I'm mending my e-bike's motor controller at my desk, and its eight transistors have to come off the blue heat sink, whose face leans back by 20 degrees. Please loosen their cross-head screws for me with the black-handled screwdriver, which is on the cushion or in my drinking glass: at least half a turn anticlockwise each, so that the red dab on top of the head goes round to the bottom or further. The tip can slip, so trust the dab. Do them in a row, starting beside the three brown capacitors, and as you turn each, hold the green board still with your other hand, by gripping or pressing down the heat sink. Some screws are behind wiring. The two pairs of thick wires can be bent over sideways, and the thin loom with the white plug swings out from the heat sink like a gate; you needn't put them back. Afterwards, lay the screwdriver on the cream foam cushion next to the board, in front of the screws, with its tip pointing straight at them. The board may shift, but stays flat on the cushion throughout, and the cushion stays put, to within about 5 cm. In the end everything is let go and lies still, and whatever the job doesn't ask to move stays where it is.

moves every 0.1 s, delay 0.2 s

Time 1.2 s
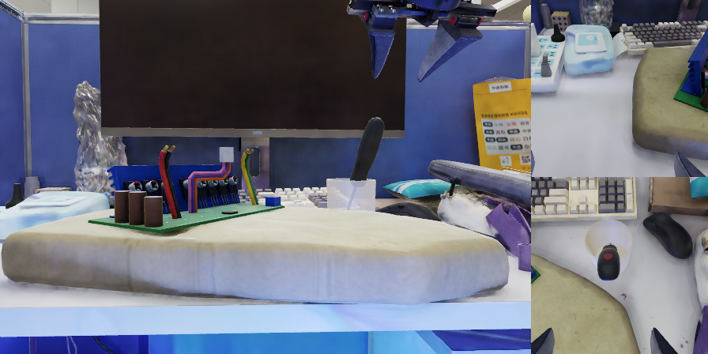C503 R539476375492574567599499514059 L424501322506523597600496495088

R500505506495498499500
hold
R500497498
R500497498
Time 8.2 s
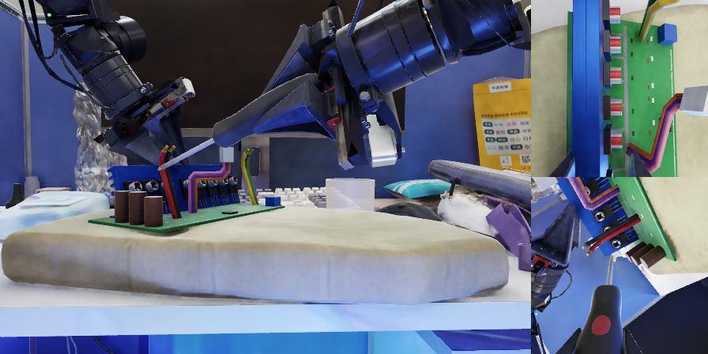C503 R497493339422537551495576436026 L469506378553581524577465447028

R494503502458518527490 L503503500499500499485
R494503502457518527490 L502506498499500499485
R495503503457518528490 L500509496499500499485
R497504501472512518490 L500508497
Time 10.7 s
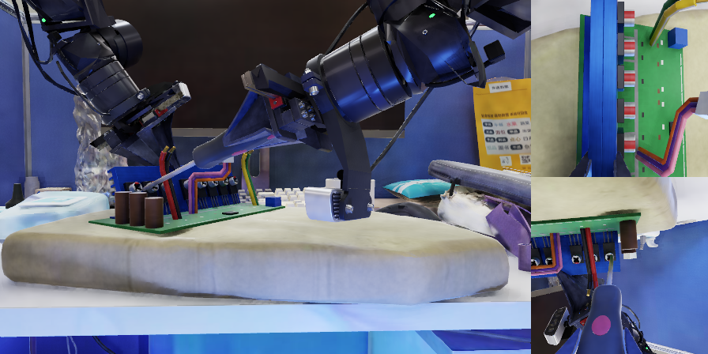C503 R492499340421538548445492417026 L468507379554580526578465448016

R500497503 L501507497
R500497503 L500507497
R500497503 L500507497
R501497503 L501507497
R500498502 L500507497
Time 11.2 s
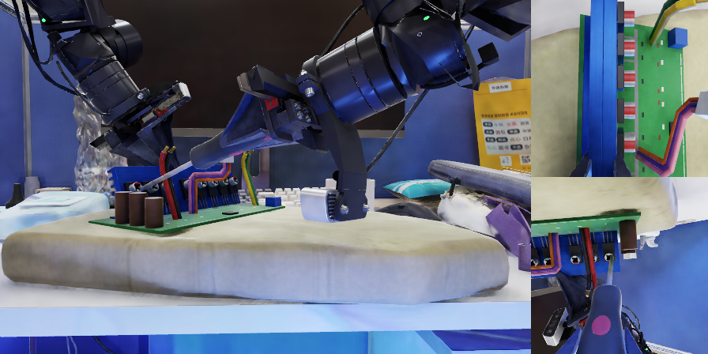C503 R491499340421538549445492417026 L468507379554580526578465448016

L500507497
L500507497
L500507497
L500508497
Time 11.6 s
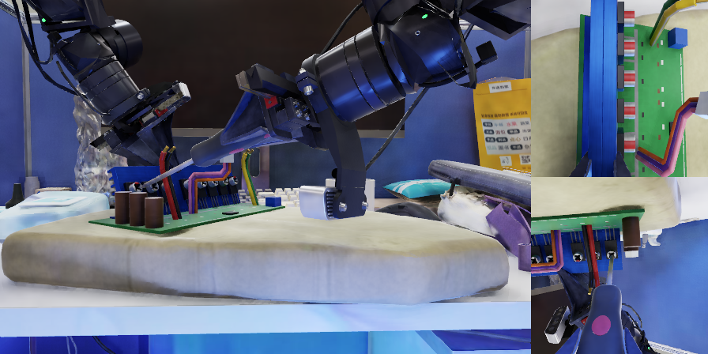C503 R491498341421537549444492417026 L468507379554580526578465448016

R499500501 L500508497
R498500501 L501507497
R498501501 L500507497
R497500502 L500507497
R497500502 L500507497
R498501502 L501507497
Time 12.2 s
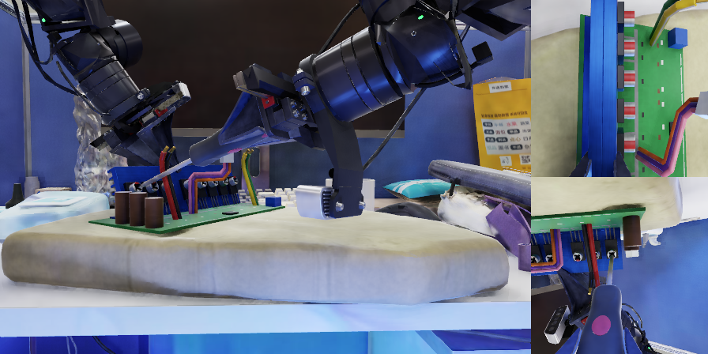C503 R491498341421537550444492417026 L468507379554580526578465448016

R498502502 L501507497
R497502502 L500507497
R497501502 L500507497
R496501502 L501507497
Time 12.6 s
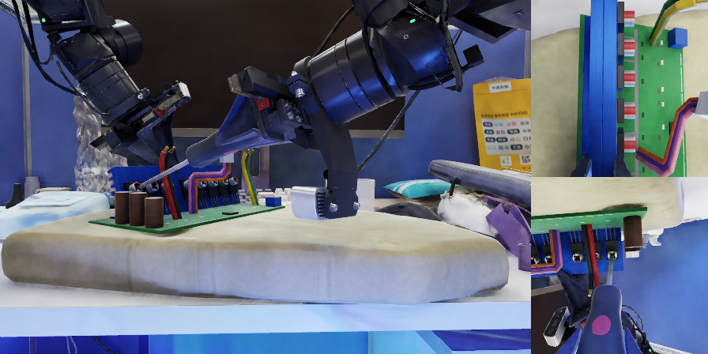C503 R490498342422537550444492417026 L468507379554580526578465448016

R496502502517492488490 L500507497
R496503501535485477490 L500507497
R497503500563472458490 L500507497
R497502500584463444490 L501507497
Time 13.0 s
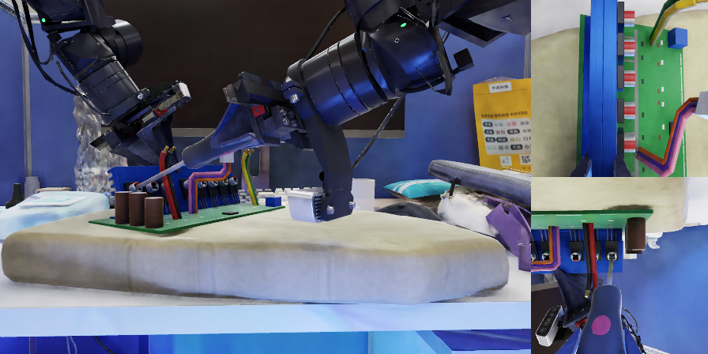C503 R489499343422537550449506414026 L468507379554580526577465448016

R498502499603455431490 L501508497
R498502499613450424490 L501508496
R498503500619448419490 L501507497
R498503500624446415490 L501507497
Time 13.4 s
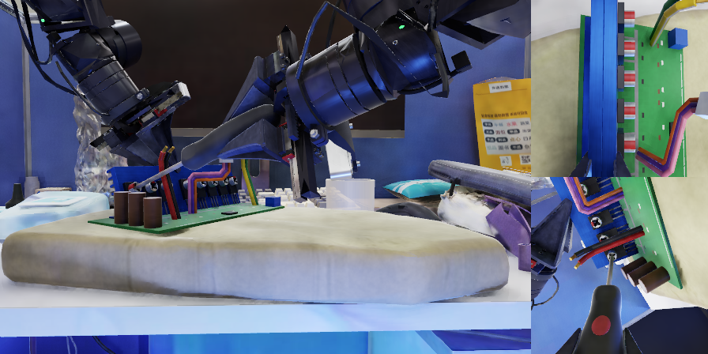C503 R488498344423537552520591465026 L468507379554580526577465447016

R498502499630443412490 L501507496
R499503500635442409490 L501507496
R499502500640439405490 L501507496
R499502500646437402490 L501507496
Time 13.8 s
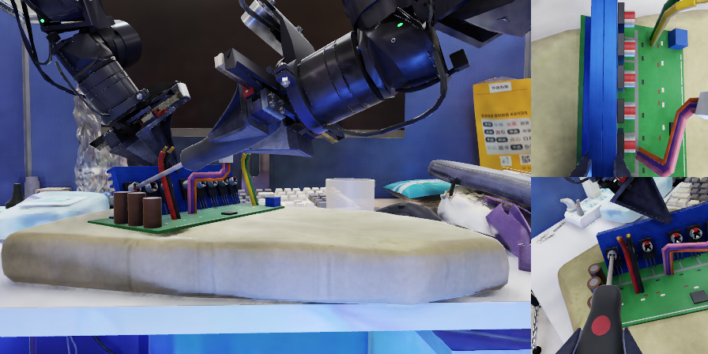C503 R487497343422534553558506581026 L468507379554580526577465447016

R499502500638440407490 L501507496
R499501500631443413490 L501507496
R504499497591461440490 L501507496
R509496494550478467490 L501507496
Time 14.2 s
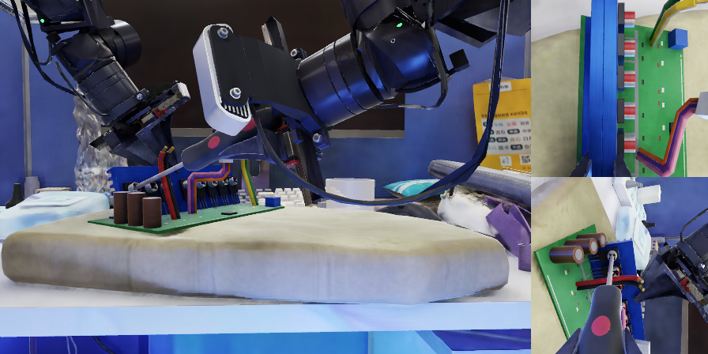C503 R488499342421534550468406514026 L468507379554580526577465447016

R516494490501500499490 L501507496
R519494487469513520490 L501507496
R519496487454518530490 L501507496
R520496489450519532490 L500507496
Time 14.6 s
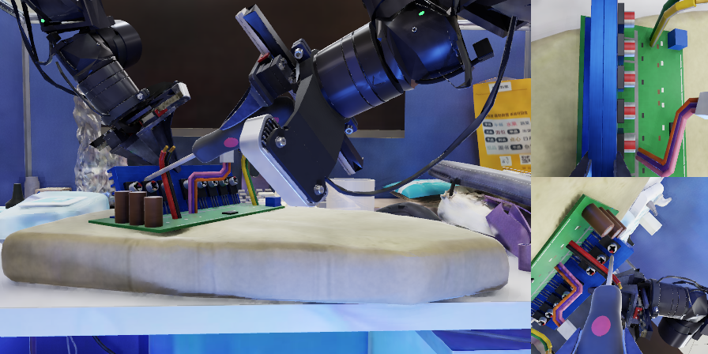C503 R492497341421534551444426463026 L468507379554580526577464448016

R520497497449520533490 L500507496
R519500503449520533490 L500507496
R514503509449520533490 L500507497
R509504513449519534490 L501506496
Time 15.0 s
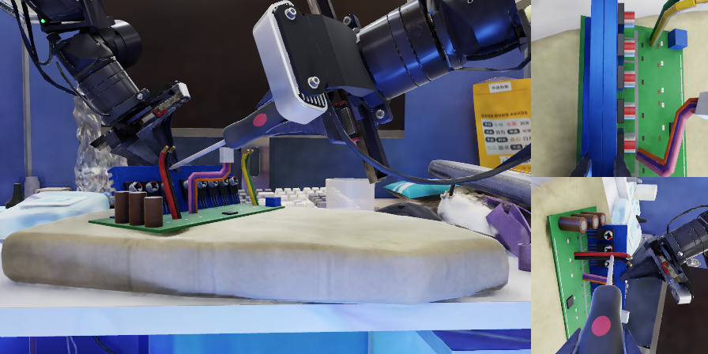C503 R499493339422533553477406525026 L468507379554580526577464448016

R499505514449519534490 L500506496
R492507513449520534490 L500507496
R487506509450520534490 L500507496
R486505506450520534490 L500507497
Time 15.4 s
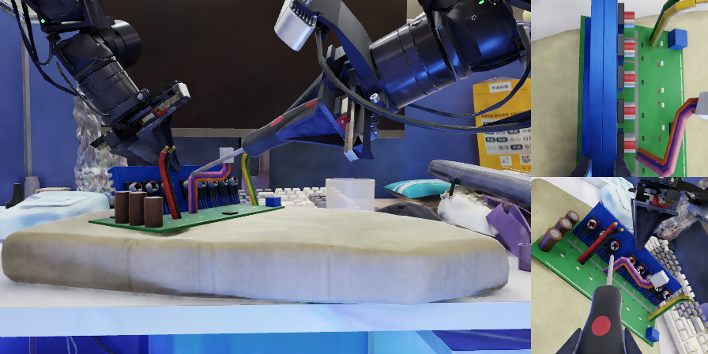C503 R502494345423534554526440575026 L468507379554580526577464448016

R488502499450521534490 L500506496
R490501493450522533490 L500506496
R491500490451522533490 L500507496
R493501489451522533490 L500507496
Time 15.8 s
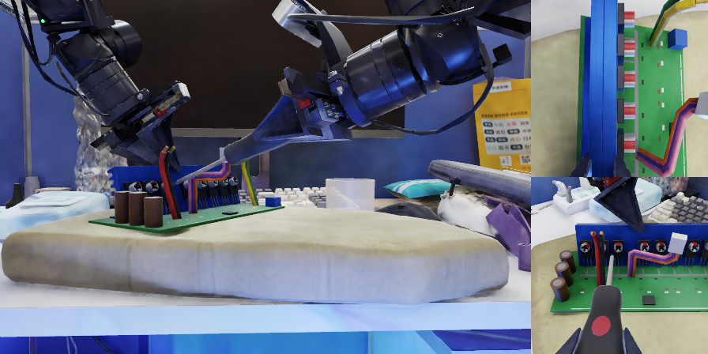C503 R497496347423535553559509580026 L468507379554580526577464448016

R495500491451521534490 L500507496
R497499493450521534490 L500506497
R500499498450521534490 L501506496
R502500501451521533490 L500506496
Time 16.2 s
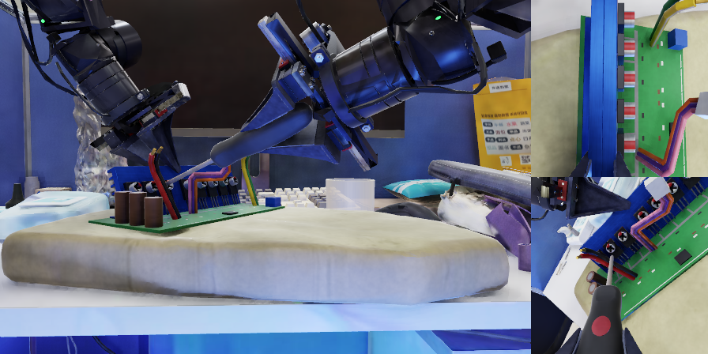C503 R495496345424537553560572536026 L468507379554580526577464448016

R501501503451521533490 L500507496
R499502503450521533490 L501507496
R497501502450520534490 L500506497
R496501502451521534490 L500506497
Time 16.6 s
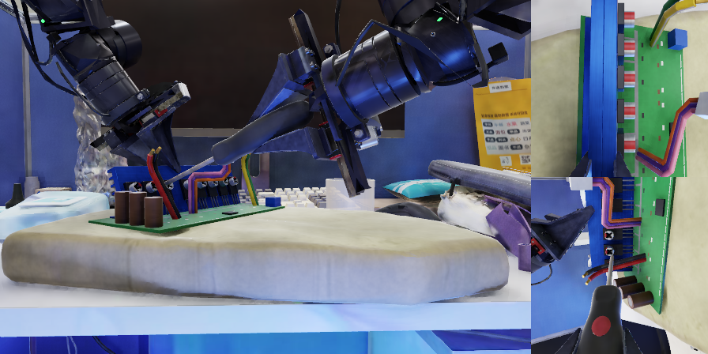C503 R496497346424538553525592470026 L468507379554580526577464448016

R497501501428531549490 L500507496
R498500500406541564490 L500507496
R500500500432529546490 L500506497
R500501500469513521490 L501506496
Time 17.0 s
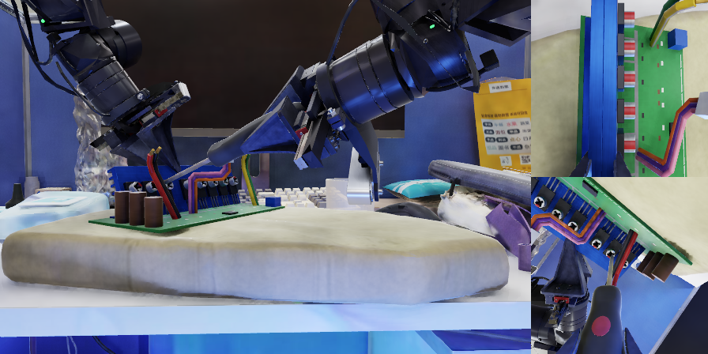C503 R495498346422537550465541416026 L468507379554580526577464448016

R500501499491503505490 L500507496
R500501499497500501490 L500507497
L500507497
L500507496
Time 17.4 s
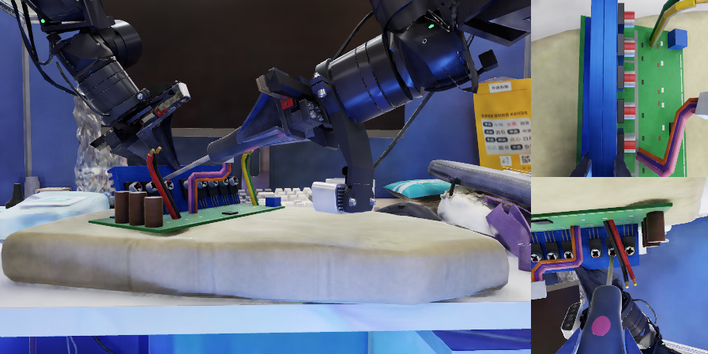C503 R495498346421536550444491418026 L468507379554580526577464448016

R500501499 L500506496
L500507496
L500507496
L500506497
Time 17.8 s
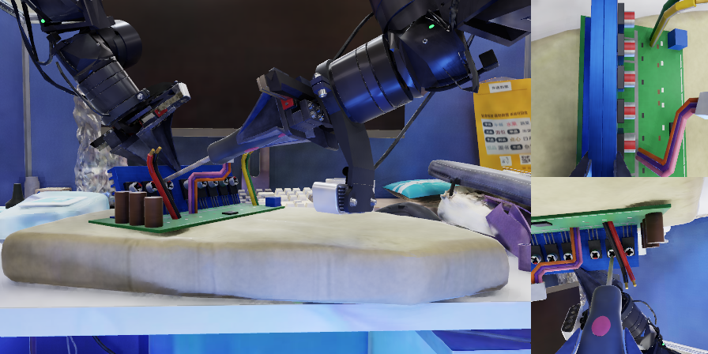C503 R495498346421537550444491418026 L468507379554580526577464448016

L500507497
R499501501 L500507496
R498501501 L500507496
R497502502 L500506496
R497501502 L500506496
R497501502 L500507496
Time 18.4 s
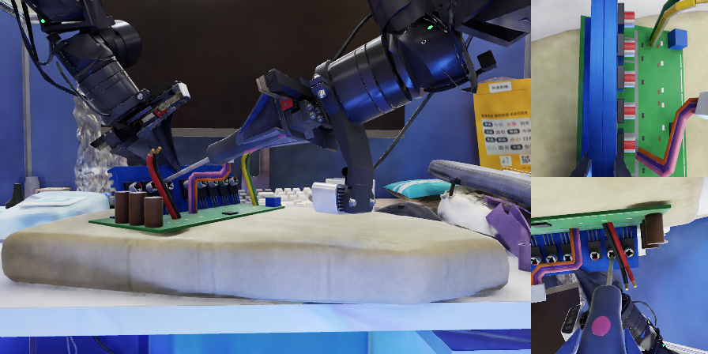C503 R495498346421537549444490418026 L468507379554580526577464448016

R497500502 L500507496
R497500503 L500507496
R496500503 L500506497
R496501503 L500506497
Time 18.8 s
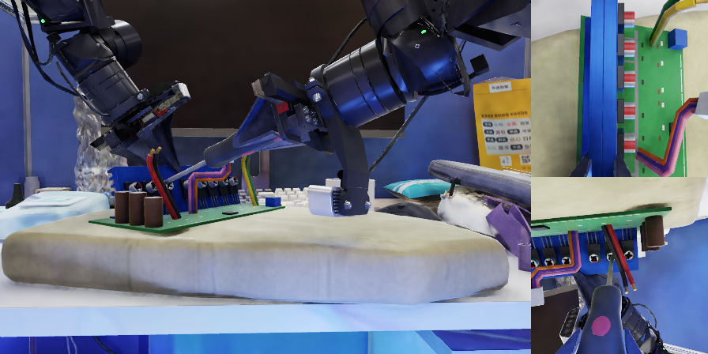C503 R494499347421537549444490417026 L468507379554580526577464448016

R496501503 L500507496
R495501503518493488490 L500507496
R494501503535487477490 L500506496
R494502502564474458490 L501507496
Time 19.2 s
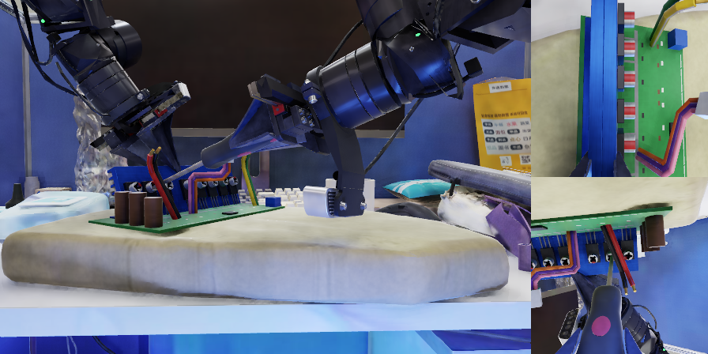C503 R493499348421537548446493416026 L468507379554580526577465448016

R495502501585464444490 L501507496498500502490
R497502501603455431490 L501507495498500502490
R497502500614451423490 L501507495497500502490
R497502500620448419490 L501506495497500502490
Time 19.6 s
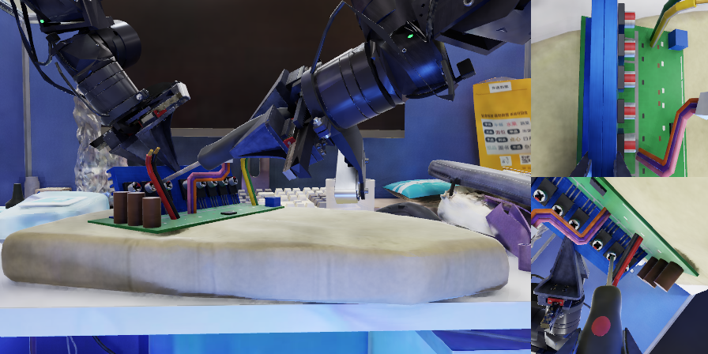C503 R492498349423538551494576435026 L468507380554580527577465447016

R498503500625446416490 L501506495497500502490
R500503500630444412490 L501507495497500502490
R500503500635442409490 L501507495497500502490
R500503500641440405490 L501507495497500502490
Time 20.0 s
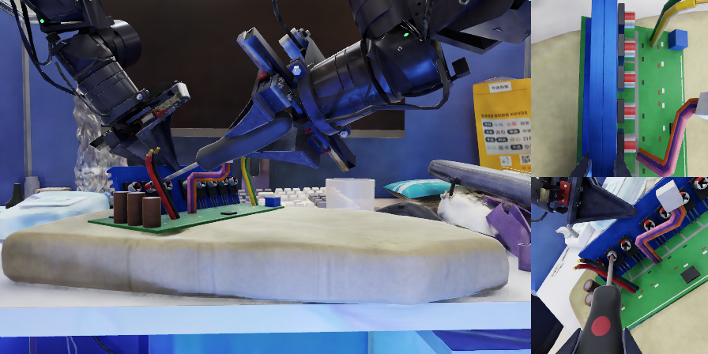C503 R491497348423535553564545563026 L468507380554580527577465447016

R500503500646438402490 L501507495497500502490
R500502500639441407490 L501507495497500502490
R499501500631444412490 L501507495497500502490
R505499498590461440490 L501507495497500502490
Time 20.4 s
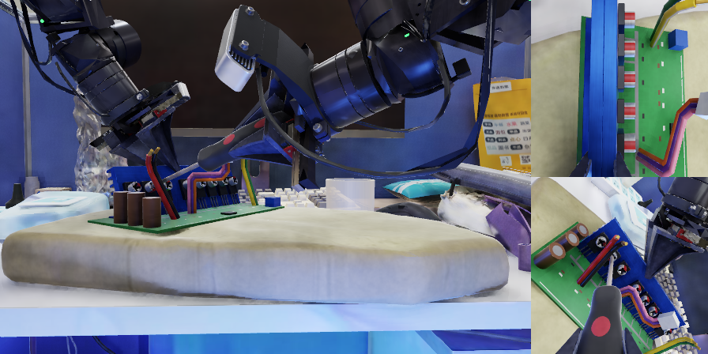C503 R491498347421533551495413549026 L468507380554580527577465447016

R510497495549479467490 L501507495497500502490
R512496493498501501490 L501507495497501502490
R511496492465514523490 L498508497498500502490
R510497498451521534490 L495508498498500502490
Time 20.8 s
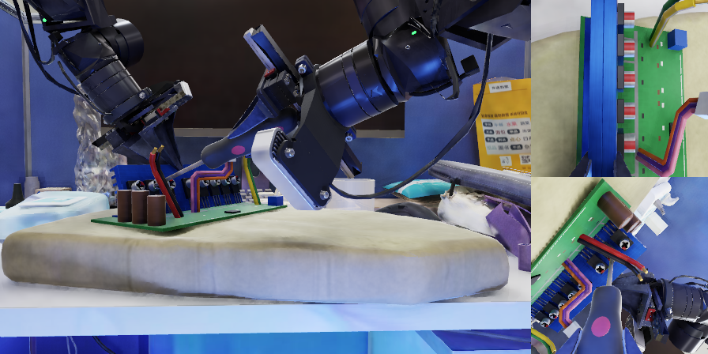C503 R493499347421536550442430458026 L469507379555580526577464447016

R510500504446523536490 L494507499498499503490
R510500507445523537490 L494507499498499503490
R509500508445523537490 L494506498498499502490
R505500506445523537490 L495506498
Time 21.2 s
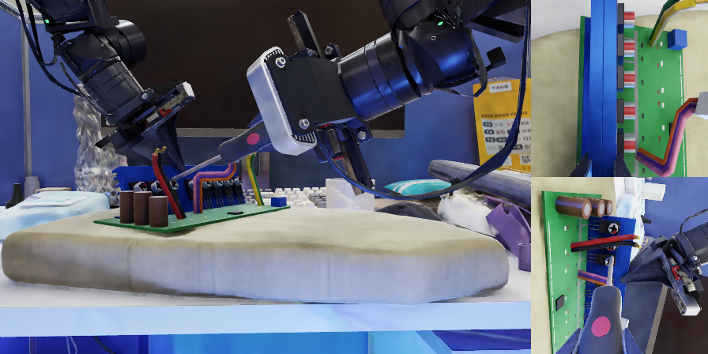C503 R497497347421534551472406518026 L470507379555580525577464447016

R502501502444523537490 L495506498
R500501500419534554490 L494506498498499503490
R500501500394546571490 L494506498498499503490
R500501500379553581490 L495506498498500503490
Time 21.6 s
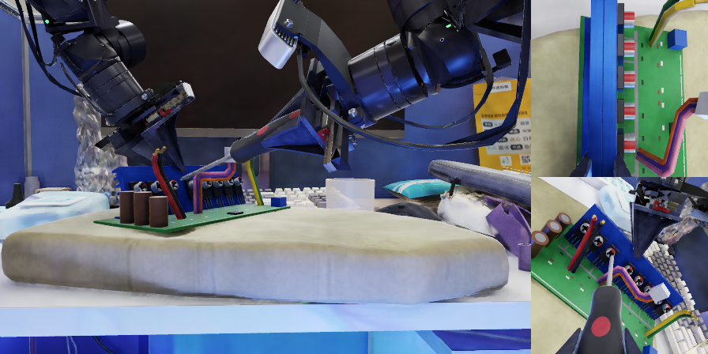C503 R499496349422533553528443577026 L470507379555579525577464447016

R500501500374555584490 L495506499
R500502501368558588490 L495506499
R500502502363561591490 L495506498
R499502503383552577490 L495506499
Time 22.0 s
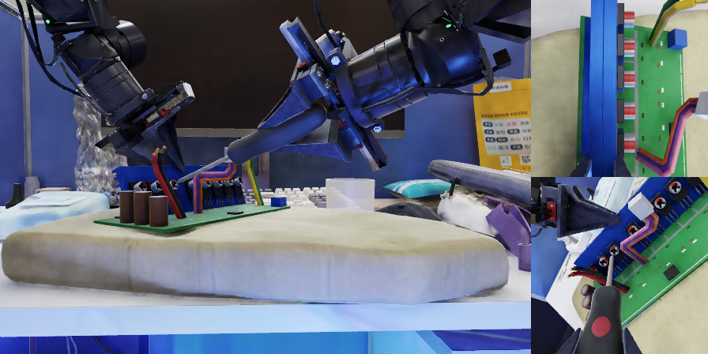C503 R499496350423536553554581523026 L470507379555580525577464447016

R498503504404543563490 L495506498
R496503504426533549490 L496505498
R496503504439527540490 L496506498
R498501503464517524490 L495506498
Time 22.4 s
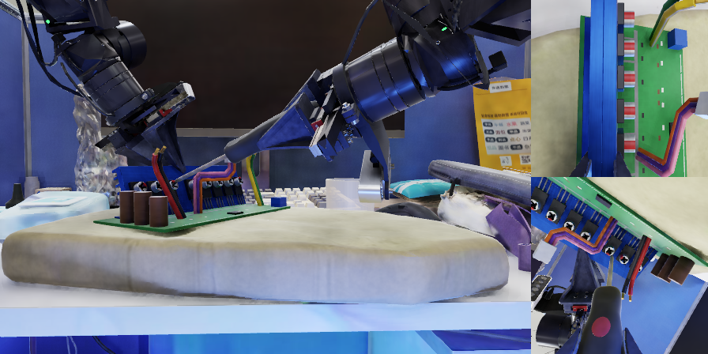C503 R499497351422538550465539415026 L470507379555580525577464447016

R499500502485508511490 L495505499
R500500501496503503490 L496505499
L496506498
L495506498
